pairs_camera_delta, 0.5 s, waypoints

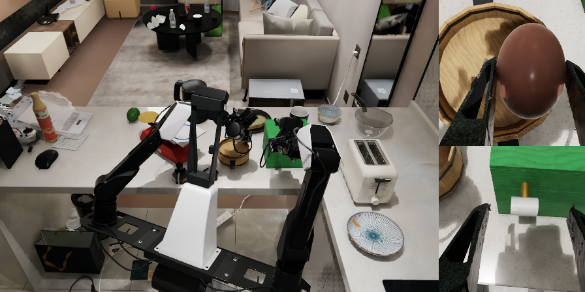R 229 -6 1309, -1 -6 100, 100 -2 0, 52. L 89 -36 1435, 20 12 97, 96 17 -22, 43. Camera 1003, -1 -77 -63

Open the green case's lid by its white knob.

R: position x=+0 y=+17 z=+27 rotation rx=-0.1 ry=-0.1 rz=-0.7 grip=+1 | L: position x=+5 y=+19 z=+16 rotation rx=-0.2 ry=+0.3 rz=-0.2 grip=-6
